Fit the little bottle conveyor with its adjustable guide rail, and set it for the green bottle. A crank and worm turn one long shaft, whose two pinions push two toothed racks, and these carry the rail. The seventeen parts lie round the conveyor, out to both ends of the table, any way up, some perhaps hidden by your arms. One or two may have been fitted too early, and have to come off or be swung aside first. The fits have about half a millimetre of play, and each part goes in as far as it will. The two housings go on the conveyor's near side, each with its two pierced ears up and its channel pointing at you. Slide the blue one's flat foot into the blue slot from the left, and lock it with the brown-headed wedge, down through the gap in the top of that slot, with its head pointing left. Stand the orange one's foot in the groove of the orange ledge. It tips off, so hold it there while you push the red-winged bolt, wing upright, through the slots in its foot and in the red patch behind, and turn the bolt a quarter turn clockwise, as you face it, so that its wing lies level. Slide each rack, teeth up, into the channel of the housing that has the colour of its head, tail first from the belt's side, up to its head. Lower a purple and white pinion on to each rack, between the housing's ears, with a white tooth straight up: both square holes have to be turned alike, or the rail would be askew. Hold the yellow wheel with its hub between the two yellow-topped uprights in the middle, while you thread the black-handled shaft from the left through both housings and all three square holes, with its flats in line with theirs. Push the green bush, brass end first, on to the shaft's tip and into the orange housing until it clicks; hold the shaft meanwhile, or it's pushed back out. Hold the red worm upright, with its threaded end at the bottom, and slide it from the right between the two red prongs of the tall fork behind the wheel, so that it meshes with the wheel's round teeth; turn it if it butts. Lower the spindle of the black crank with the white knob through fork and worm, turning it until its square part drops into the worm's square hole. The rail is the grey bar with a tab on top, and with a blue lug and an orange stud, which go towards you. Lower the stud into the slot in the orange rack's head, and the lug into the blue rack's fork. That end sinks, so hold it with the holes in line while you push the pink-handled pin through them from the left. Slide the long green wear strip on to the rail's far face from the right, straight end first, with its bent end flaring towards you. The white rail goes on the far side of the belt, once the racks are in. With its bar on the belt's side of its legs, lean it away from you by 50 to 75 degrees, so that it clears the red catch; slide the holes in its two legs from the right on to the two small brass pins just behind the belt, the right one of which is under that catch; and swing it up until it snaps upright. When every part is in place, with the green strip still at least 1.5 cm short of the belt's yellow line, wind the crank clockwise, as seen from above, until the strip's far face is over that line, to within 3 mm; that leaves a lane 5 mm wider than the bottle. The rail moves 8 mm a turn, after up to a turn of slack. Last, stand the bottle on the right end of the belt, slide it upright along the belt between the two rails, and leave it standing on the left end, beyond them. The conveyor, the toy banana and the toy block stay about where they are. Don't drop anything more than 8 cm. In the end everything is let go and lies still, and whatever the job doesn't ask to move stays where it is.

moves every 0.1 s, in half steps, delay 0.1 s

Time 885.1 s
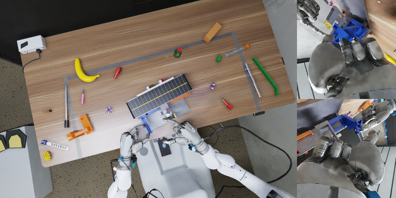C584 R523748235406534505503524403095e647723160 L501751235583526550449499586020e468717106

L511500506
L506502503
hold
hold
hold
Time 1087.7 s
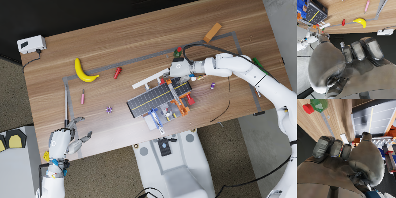C584 R534753301500600500589500454052e632673247 L436716240545580541451484586053e447691102

R513500476
R520500469
R520502467
R521504463498498500500
R522508457
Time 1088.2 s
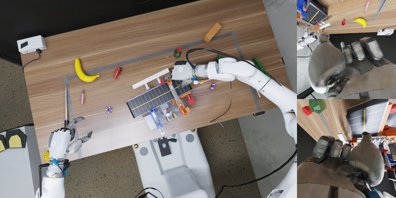C584 R536751297499600501588502453052e637673245 L436716240545580541451484586053e447691102

R525514452496496497500
R523514445494494497500
R519514441494494499500
R517510452
R512506470
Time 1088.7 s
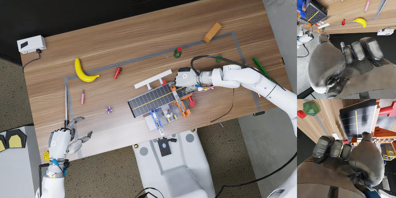C584 R540752288499600500589501454053e644672241 L436716240545580541451484586053e447691102

R511504476
R512502478
R512504478
R509504487
R508502491
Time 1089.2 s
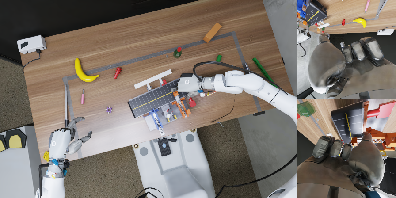C584 R543753282499600499589500454053e649672238 L436716240545580541451484586053e447691102

R508500489
R509500487
R509502485
R509502487
R507502493
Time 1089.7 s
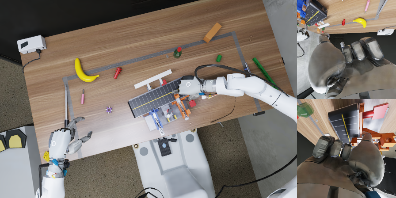C584 R544753279499600499589500454053e651672236 L436716240545580541451484586053e447691102

R504500499
hold
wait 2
R505500495
R508500489500502500500
R511502486500504500500
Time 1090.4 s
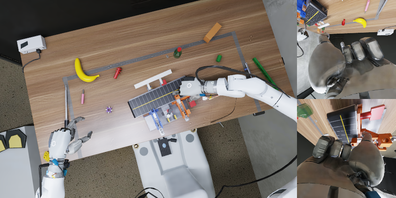C584 R545752278499600499589500454053e652671235 L436716240545580541451484586053e447691102

R511502486498504500500
R506502489
R506502489500504500500
R509502487
R509502487
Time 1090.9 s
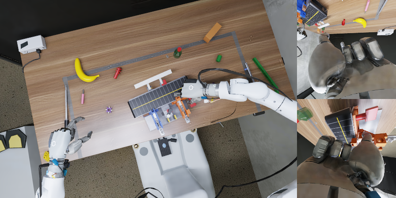C584 R547752275499600499587500451053e655671233 L436716240545580541451484586053e447691102

R505502495
hold
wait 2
R496500509
R492500519
R494500519
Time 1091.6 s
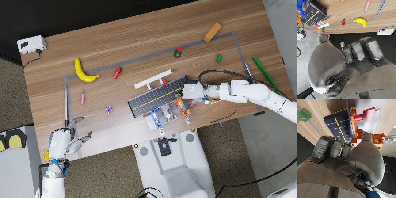C584 R547753276499600499587500451053e655671232 L436716240545580541451484586053e447691102

R493494517
R493492517
R490492519
R490492519
R490492519
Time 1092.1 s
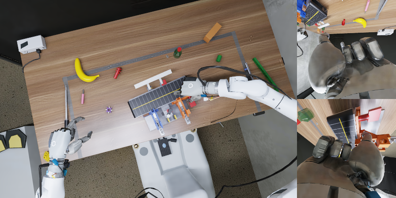C584 R546753279499600499587500451053e653671234 L436716240545580541451484586053e447691102

R492492519
R493492513
R495494507
R497494506
R497494506
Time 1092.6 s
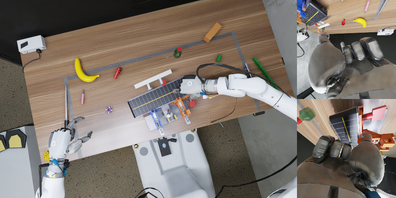C584 R545752281499600499587500451053e652671235 L436716240545580541451484586053e447691102

R497494506
R497494504
R497494504
R497496504
R497498504
R497498504
R498496502
R498496502
R498496502
R498496502
R498496502
R498496502
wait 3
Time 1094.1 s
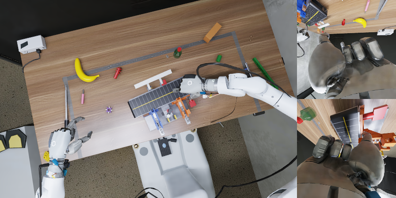C584 R545752281499600499587500451053e652671236 L436716240545580541451484586053e446691103

hold
L506528513493502507500
L512554525487504516500
L515566529486506520500
L512562531486506518500
L510564532486506518500
L508560532486506520500
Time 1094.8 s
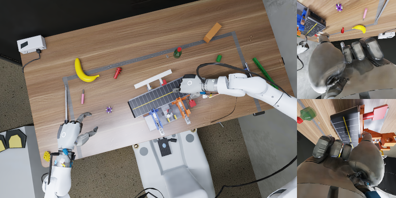C584 R545752281499600499587500451053e652671236 L439730245535589530457487589053e442689108

L510558532486506520496
L510558534486506520500
L510558534488506522500
L505554536488506522500e486510550
L507552538488508520500e492526551
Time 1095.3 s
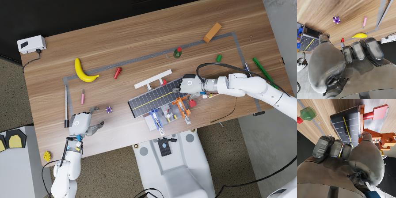C584 R545752281499600499587500451053e652671236 L443751251519597513464494593051e437686120

L509540547492506519500
L500534551494504519500
L503532547493504517500
L502524543495504515500e510542545
L500514541498502512500e511540537
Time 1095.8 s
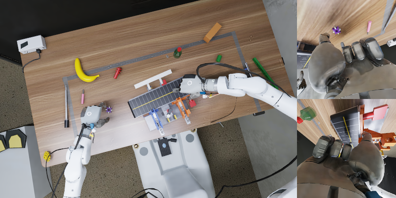C584 R545752281499600499587500451053e652671236 L445765258504600502470500595051e436692131

L505506527
L503512515
L497518507500500502500
L502526502
L501520504
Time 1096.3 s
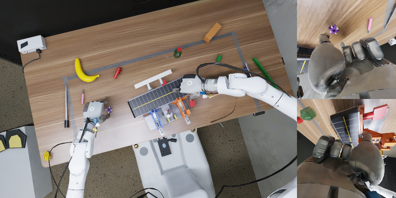C584 R545752281499600499587500451053e652671236 L446768262501600501471500596051e438696135

L499516504
L502516502500500502500
L502518502
L502518502
L500510502
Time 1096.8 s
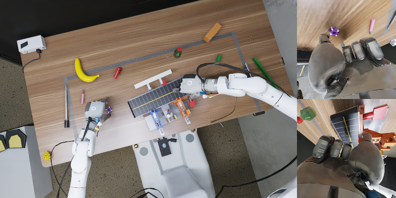C584 R545752281499600499587500451053e652671236 L446772262500600501471499596051e438698136

L502504502
hold
L500504500
L500506498
L500506498
L500504498
L500504498
L502504498
L500504498
L500504498
L500504498
L500504498
L501516494502500498500
L502524490503502496500
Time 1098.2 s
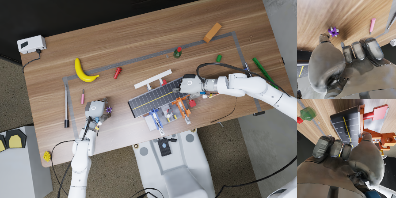C584 R545752281499600499587500451053e652671236 L446773263500600502471498596051e439699136

L501530484503500496500
L500524488
L502520490502500498500
L501516496
L501520496
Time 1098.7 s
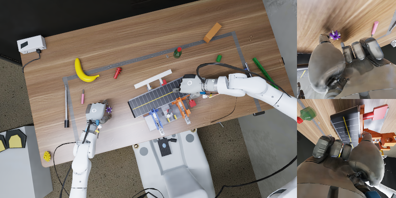C584 R545752281499600499587500451053e652671236 L446777261502600505472496596051e440700135

L500520498
L500514500
L500506502500500500495
L502502502500500500495
L502500502500500500493
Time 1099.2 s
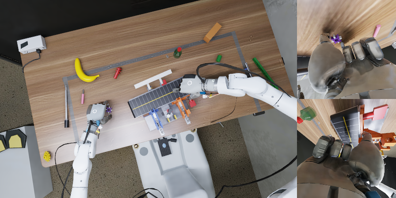C584 R545752281499600499587500451053e652671236 L446780261502600504472496596046e440701136

L500502500500500500493
L500502500500500500493
L500502500500500500493
L500502500500500500493
L500500500500500500493
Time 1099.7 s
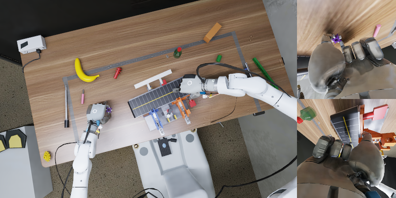C584 R545752281499600499587500451053e652671236 L446780261502600505472496596031e440701136

L502500500500500500493
L502500500500500500493
L500500500500500500495
L500500500500500500495
L502500500500500500507
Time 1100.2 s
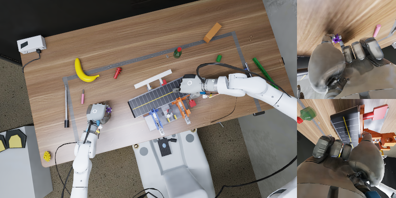C584 R545752281499600499587500451053e652671236 L446780261502600505472496596028e440701136

hold
hold
hold
R492458486497504504500 L504470499498500498500
R483414472494506509500 L509440498499498494500
R481402474496504511500 L517438495505496487500
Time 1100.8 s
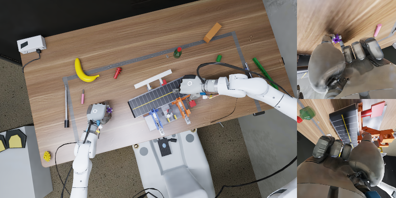C584 R543744278496600496586501449053e653669234 L447774261505600505471497596028e440700134

R486418479499502508500 L531464486504496480500
R490430480497502507500 L541484477501496476500
R492454486 L525490484501498486500
R489460484499504506500 L527488487503496486500
R483452470494506509500 L535484486502494478500
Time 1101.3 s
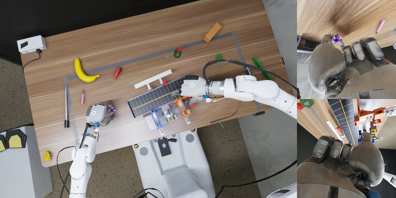C584 R540730273490599493585505448053e657665231 L454768259519598508467499594028e439698130

R477440459493504513500 L542482484503494474500
R488462477497504507500 L527494487501498484500
R483472470496504511500 L529492487503498484500
R474472456493506517500 L535482488504494478500
R468468441488506518500 L544480484503494474500
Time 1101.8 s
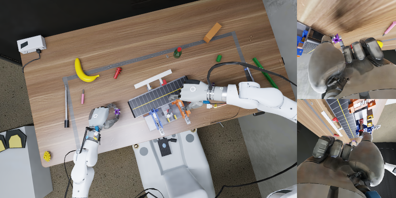C584 R534718264478597489581512443053e661663227 L462762257537592513463502593028e441699125

R481482462492504511500 L529492485501498484500
R479494459492506511500 L527492487501496484500
R471498448491508517500 L532482490504494478500
R465500428486506520500 L541480487505494474500
R480506453490504510500 L529490487501498484500
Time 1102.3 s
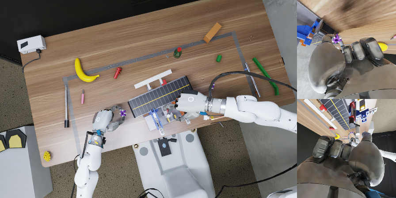C584 R526714252464592483576518437053e664664224 L470758255552583517460506591028e444702121

R480510453490506510500e507522487 L529488489501496484500
R471508448490508519500e505530487 L532478490504494478500
R465512426486506520500 L541478486505494474500
R479514451490504510500 L529490487503496482500
R477516451490504512500 L529488489503496482500
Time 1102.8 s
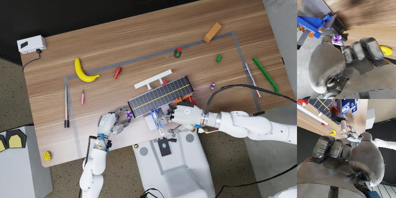C584 R520715241453586479570522432053e664669222 L477754253563574521458510590028e448704116

R470518445488508518500 L532480490504496478500
R465528426484506519500 L541476487505496474500
R478522447490502510500 L526486491501496484500
R479528451490504510500 L532482490502494480500
R473530450491506515500 L543472488506492471500
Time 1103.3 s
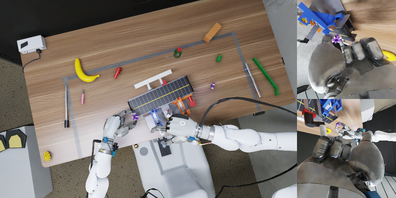C584 R513718230441577476563526427053e662677222 L485750251574562525457515589028e453708112

R480532447488504512500 L539480485505494474500
R491520472493502505500 L544480484503494472500
R499512496 L554468484505492464500
R500506502 L567464480507492461500
R502504502 L565466478507490461500
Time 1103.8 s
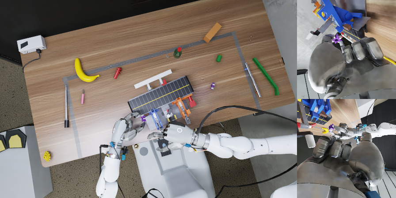C584 R510722223435572474560526424053e660684222 L496743248586540533457522587028e461712107

R502504502 L563466479506490458500
L559466481506490460500
L537478489504494476500
L532486490504494478500
L532490490504494476500
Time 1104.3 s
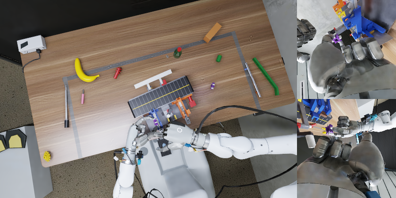C584 R510722224435572474560526424053e660684222 L510735244591511540458529586028e473717101

L535496488503494476500
L515500495501496486500
L505510497499498494500
L498518498
L500522500
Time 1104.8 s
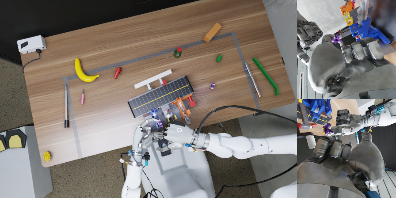C584 R510723224435572474560526424053e660684222 L515736242590500543460533585027e479719101

L500518502
L500516502
L500514500
L500516500
L500510500
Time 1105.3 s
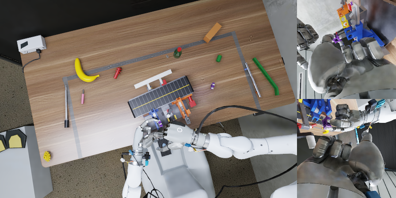C584 R510723224435572474560526424053e660684222 L515740242590501543460533585027e480720102

L500504502
hold
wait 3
L497504495500496498500
L496508491500492498500
L496512491498492498500
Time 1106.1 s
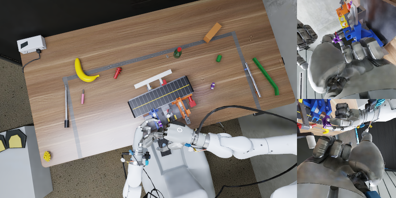C584 R510723224435572474560526424053e660684222 L515740242589500545458533584027e481720102

L499512494
L499512496
L498510498
L498506500
hold
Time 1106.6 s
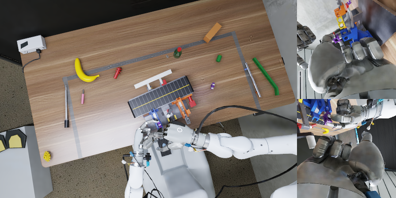C584 R510723224435572474560526424053e660684222 L515743241589500546456534583027e482720101

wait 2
L500504500
L500508500
L500512500
L500512500
L500508500
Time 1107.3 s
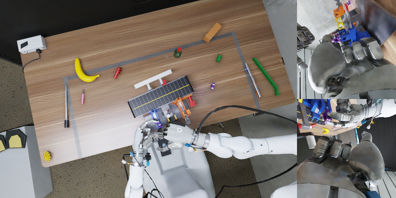C584 R510723224435572474560526424053e660684222 L515745241588499547456534583027e483721101

hold
hold
hold
L500506500
L500512500
L500516500
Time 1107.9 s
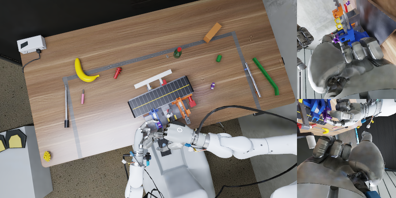C584 R510723224435572474560526424053e660684222 L515746241589499547456534583027e483721102

L500516502500500498500
L500512502
L500512502
L500512500
L500510500
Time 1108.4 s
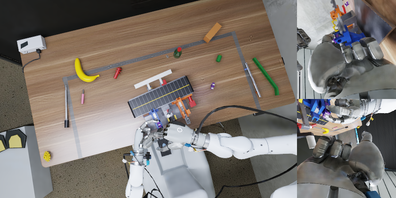C584 R510723224435572474560526424053e660684222 L515749241589499546457534583027e484722103

L500504500
hold
hold
hold
L500500500500500498524
L500500500500500498524
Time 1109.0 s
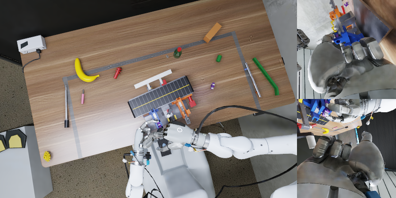C584 R510723224435572474560526424053e660684222 L515750241589498546457534583030e484723104

L500502502500500500513
hold
hold
hold
hold
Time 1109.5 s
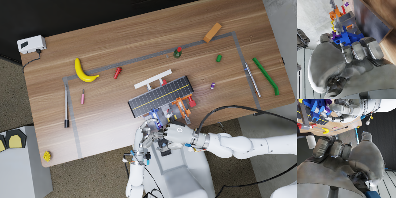C584 R510723224435572474560526424053e660684222 L515750241589498546457534584046e484723104

L487500493
L476500487
L478502488
L482506486
L482504486
L478504488
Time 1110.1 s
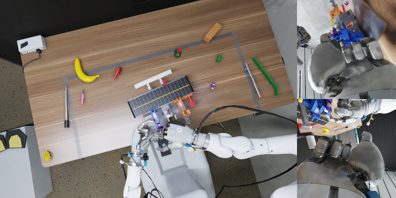C584 R510723224435572474560526424053e660684222 L511750239589498546457534584046e482722103

L484504489
L483504491
L483504491
L483502491
L487502491
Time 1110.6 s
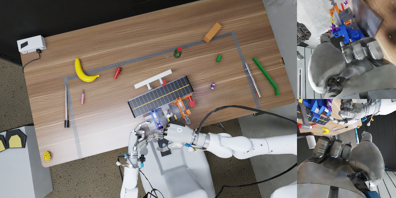C584 R510723224435572474560526424053e660684222 L507750237589498546457534584046e481721102

L493502495
L497502495
L498502498
L498502498
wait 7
L510492492494500509500
L520486481490500520500
L530478473489500524500
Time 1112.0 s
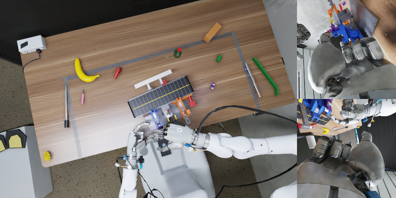C584 R510723224435572474560526424053e660684222 L506750236588504547455534582046e479718099

L534480470488500522500
L534478470488502522500
L532478471489502524500
L532478471489502524500
L534478472487500524500
